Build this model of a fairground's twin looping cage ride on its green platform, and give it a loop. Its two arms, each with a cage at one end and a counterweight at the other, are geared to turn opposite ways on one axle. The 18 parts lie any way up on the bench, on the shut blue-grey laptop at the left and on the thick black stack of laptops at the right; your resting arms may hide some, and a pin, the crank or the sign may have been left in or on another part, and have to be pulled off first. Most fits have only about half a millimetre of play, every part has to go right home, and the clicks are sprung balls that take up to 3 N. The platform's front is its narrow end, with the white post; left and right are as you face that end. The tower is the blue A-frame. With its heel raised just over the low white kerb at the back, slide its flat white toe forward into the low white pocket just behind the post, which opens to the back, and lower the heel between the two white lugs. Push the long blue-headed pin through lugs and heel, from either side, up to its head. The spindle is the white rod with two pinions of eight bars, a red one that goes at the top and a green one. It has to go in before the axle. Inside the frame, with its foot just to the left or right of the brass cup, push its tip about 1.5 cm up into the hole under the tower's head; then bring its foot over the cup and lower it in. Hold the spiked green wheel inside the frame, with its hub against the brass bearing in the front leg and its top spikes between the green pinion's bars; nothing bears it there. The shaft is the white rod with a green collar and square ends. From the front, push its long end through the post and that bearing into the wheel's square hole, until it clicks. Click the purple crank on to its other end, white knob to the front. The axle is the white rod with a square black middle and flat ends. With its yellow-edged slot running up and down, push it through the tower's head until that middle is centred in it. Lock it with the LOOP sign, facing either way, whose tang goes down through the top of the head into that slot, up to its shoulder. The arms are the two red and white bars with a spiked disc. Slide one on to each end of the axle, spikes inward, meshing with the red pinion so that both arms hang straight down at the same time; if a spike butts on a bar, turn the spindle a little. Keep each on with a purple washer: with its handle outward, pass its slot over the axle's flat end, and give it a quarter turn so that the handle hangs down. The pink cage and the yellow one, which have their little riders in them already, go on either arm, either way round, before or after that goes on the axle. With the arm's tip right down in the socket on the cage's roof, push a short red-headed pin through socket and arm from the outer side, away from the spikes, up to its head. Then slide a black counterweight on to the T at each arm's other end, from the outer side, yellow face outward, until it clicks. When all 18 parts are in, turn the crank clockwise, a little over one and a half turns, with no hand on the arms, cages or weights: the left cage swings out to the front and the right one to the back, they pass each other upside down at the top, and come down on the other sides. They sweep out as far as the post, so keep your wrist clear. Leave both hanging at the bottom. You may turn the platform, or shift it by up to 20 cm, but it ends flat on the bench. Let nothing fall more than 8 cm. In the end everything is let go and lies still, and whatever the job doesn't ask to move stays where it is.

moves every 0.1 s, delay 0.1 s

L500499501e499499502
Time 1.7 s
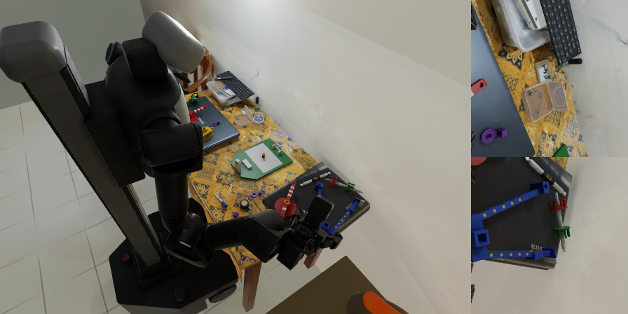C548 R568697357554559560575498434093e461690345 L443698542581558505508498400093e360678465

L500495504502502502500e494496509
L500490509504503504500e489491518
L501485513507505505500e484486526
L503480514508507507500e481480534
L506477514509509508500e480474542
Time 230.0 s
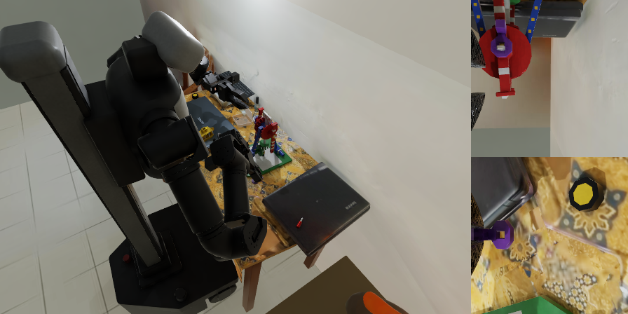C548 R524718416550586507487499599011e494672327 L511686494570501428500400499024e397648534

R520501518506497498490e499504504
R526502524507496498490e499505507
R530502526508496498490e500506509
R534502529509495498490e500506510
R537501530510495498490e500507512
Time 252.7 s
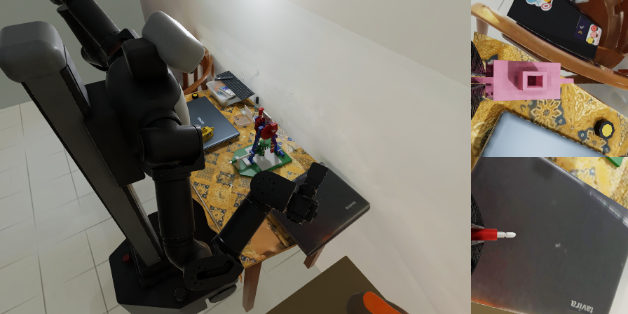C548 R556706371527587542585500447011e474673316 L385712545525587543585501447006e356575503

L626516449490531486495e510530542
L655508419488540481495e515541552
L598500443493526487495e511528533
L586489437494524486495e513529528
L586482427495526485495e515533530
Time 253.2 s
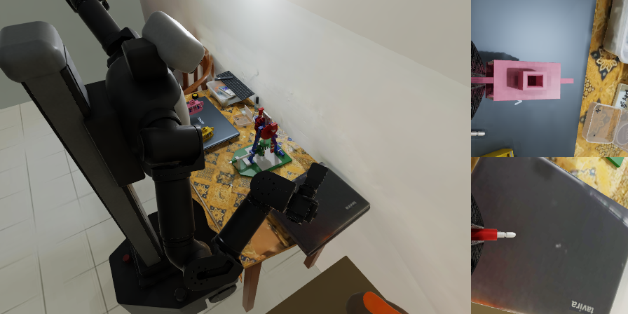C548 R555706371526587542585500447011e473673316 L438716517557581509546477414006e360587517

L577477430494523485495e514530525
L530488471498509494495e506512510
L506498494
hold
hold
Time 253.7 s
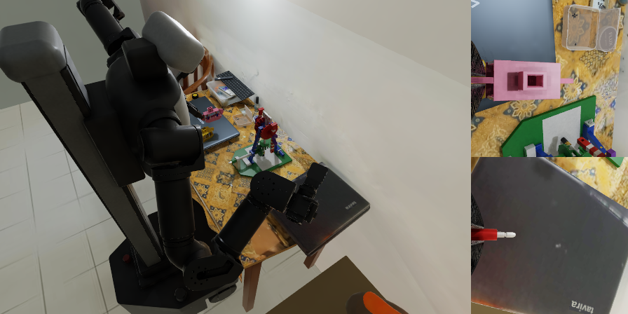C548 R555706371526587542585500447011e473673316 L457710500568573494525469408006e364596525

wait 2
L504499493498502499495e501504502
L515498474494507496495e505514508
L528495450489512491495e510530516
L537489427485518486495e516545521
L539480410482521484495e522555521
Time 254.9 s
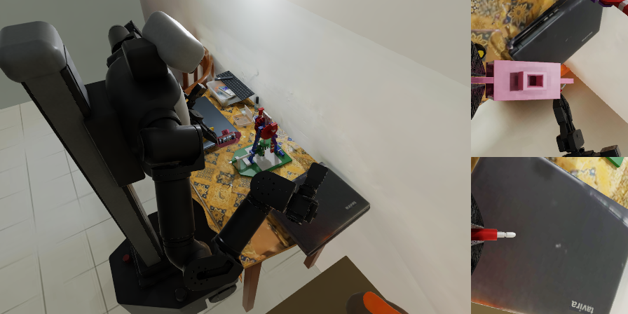C548 R555706371526587542585500447011e473673316 L480686432567519428455433441006e381634535

L502459450487512487495e522538493
L501474471492507492495e514523495
L501490489497503497495e506509498
L501499498
hold
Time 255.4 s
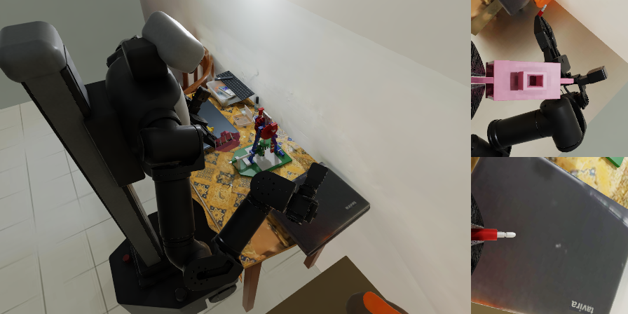C548 R555706371526587542585500447011e473673316 L480675418559502419441433455006e388647533

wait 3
L503501501500499500495e501501500
L511506503500497502495e505505499
L521512505501494504495e510509498
L531518507502491505495e516513497
L538523509503489507495e521517496
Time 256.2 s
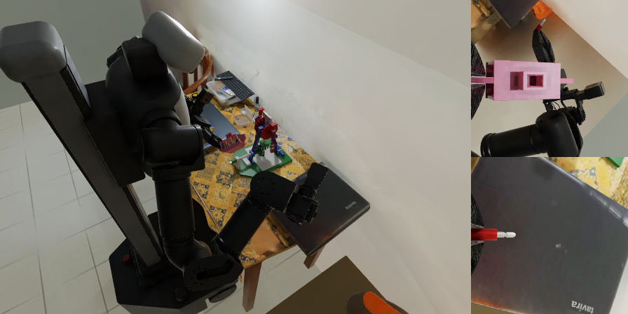C548 R555706371526587542585500447011e473673316 L488680420565506425448431450006e393651532

L544529510503488510495e527519494
L548533510504487511495e533519493
L549537509506487512495e539519491
L548540508507487514495e543517489
L546542507508487515495e547514486
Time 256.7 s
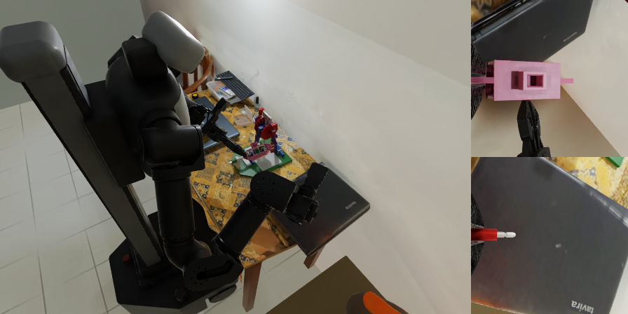C548 R555706371526587542585500447011e473673316 L512699426578530444480428434006e409659527

L543543506510488516495e551511484
L538542505512489516495e553506482
L533539506514489516495e555501480
L527535506515490517495e554497478
L522530507516491516495e552492476
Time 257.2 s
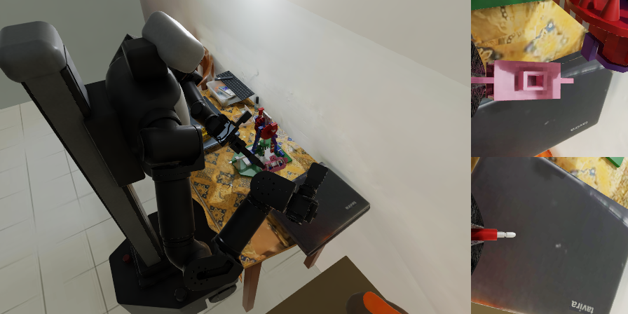C548 R555706371526587542585500447011e473673316 L528723431571564472519444419006e434662518

L518522509517491515495e549488475
L512516511518492514495e545486475
L509509512518493512495e541483475
L507504513517493510495e536482476
L504499513516494509495e530483478
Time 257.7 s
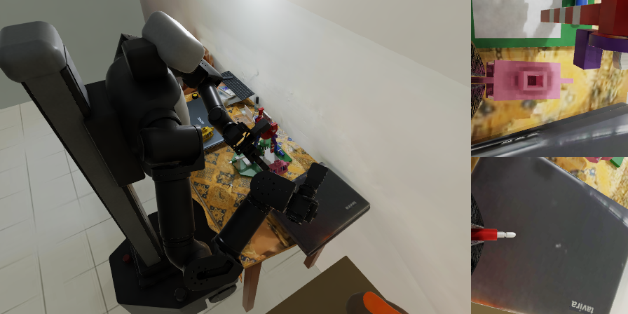C548 R555706371526587542585500447011e473673316 L533732437553584506542479412006e455657506

L502496512514495508495e524484480
L502493511511495506495e519486484
L502494508509496503495e513489488
L502496505505498501495e508493493
L501498502e503497498
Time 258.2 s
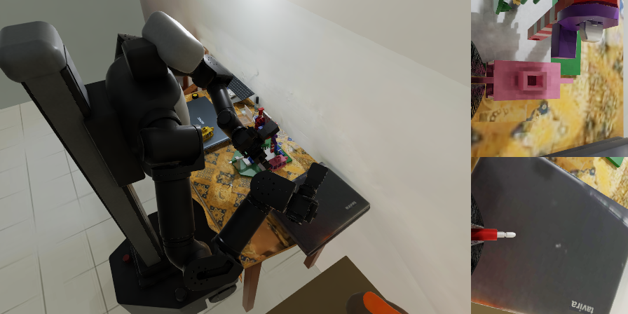C548 R555706371526587542585500447011e473673316 L533730441543587524550499413006e465651499

L501498503
L501499503
L501499503
L501499502
L501499502
L501499502
L501499502
L501499502
L501499502
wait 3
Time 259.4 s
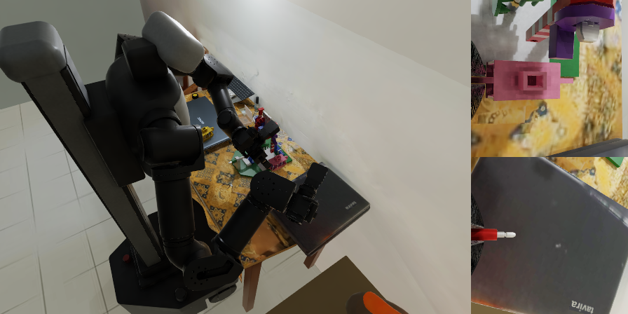C548 R555706371526587542585500447011e473673316 L533730442544587525550499414006e465650499

hold
L498502503
L496505507
L495507508
L494507507e500495504
L494507505501500501495e502494503
L496505506
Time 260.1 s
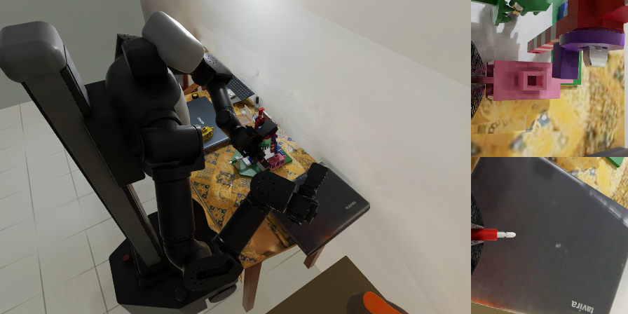C548 R555706371526587542585500447011e473673316 L531732445543587525550500414006e464650501

L496504505
L496504505
L497504504
L497504503e501494503
L497504502e503493502
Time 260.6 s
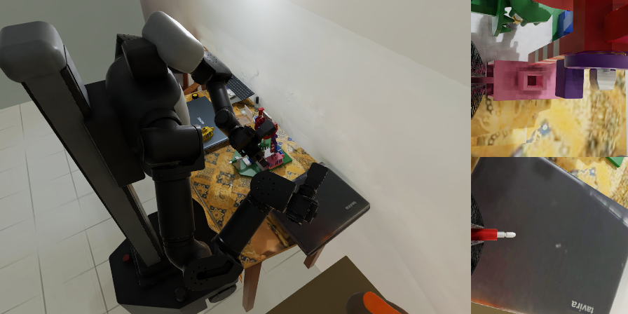C548 R555706371527587542585500447011e473673316 L530733448543587525551500414006e464649502

L498501503
L498500501
L498501502
L497501504
L497501504
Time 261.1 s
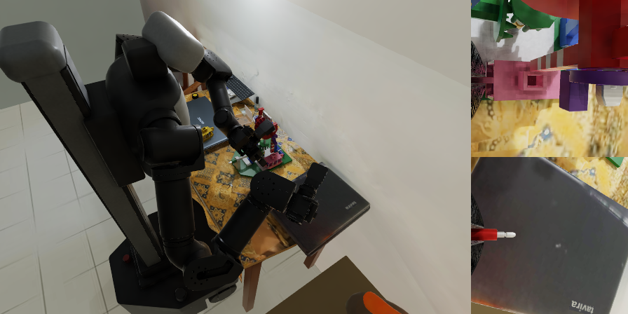C548 R555706371527587542585500447011e473673316 L529734449543587526550500414006e464647503

L498501504
L498501504e502492503
L498500504e503491503
L498500503
L497501502
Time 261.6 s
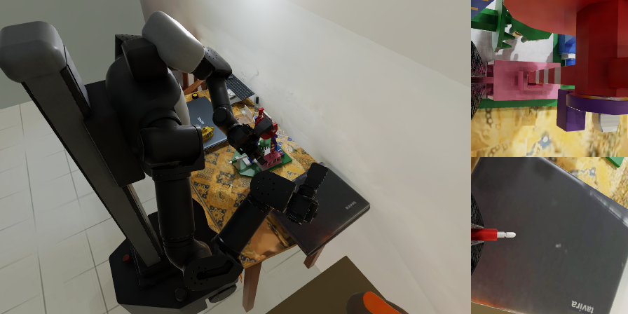C548 R555706371527587542585500447011e473673316 L528733451543586526550500414006e464645504

L497501503
L499501502
hold
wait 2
L501500500501501498495
L502500500502501495495
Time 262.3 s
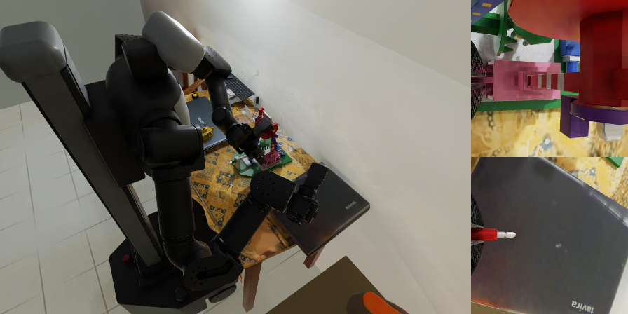C548 R555706371527587542585500447011e473673316 L528733452544586526550500413006e464645505

L500499499501501497495
L497499498
L498497499
L500495500
L500495500e504492499
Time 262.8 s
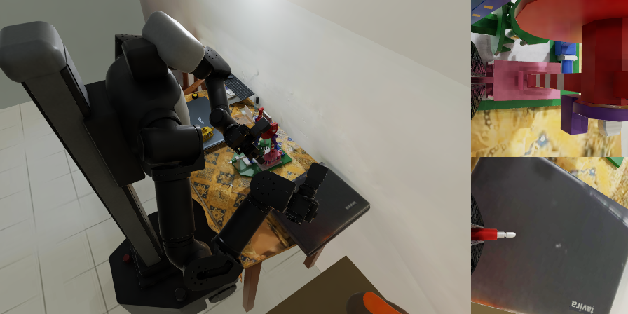C548 R555706371527587542585500447011e473673316 L528732452547584526549500413006e464645505

L500495500e505491498
L500495499
L499496498
L499497498
L500496499
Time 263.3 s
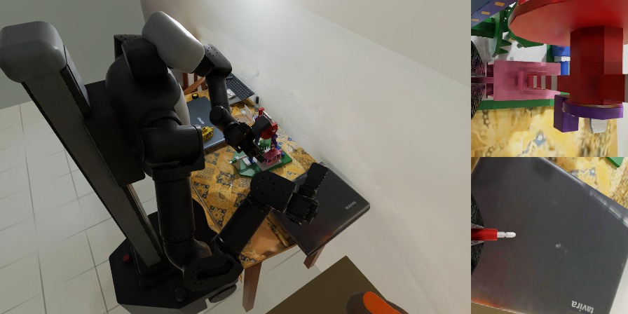C548 R555706371527587542585500447011e473673316 L528730452547584526549500413006e465642505

L500495499
L500495499
L500496499e504492498
L500497500e505491498
L500497499
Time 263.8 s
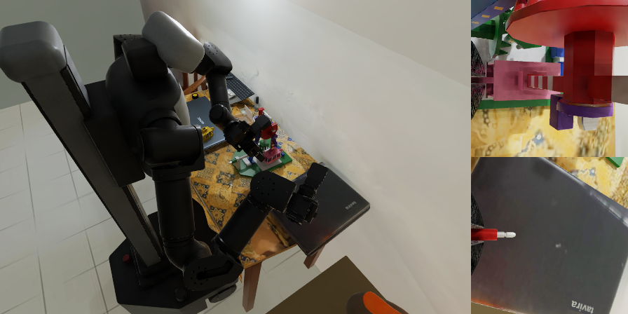C548 R555706371527587542585500447011e474673316 L528728452547584526550500413006e466640505

hold
hold
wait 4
R501501505500499500490e502501502
R501504517501495501490e507502505
R502509534502489501490e514504511
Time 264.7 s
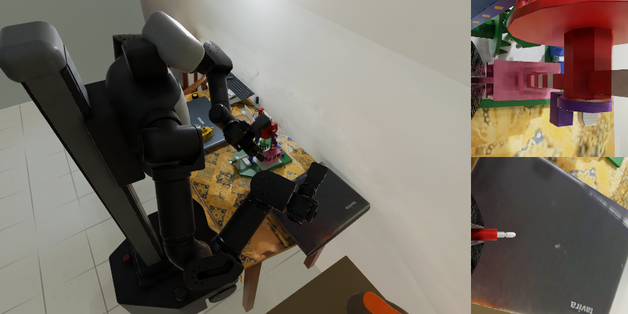C548 R556707373525587543586501449011e476673317 L528728451547584526549500413006e466639505

R503512549502483501490e521505516
R501513562502479501490e527505521
R499513571502476500490e532503524
R495512577502473499490e535501527
R491511577501472498490e536498528
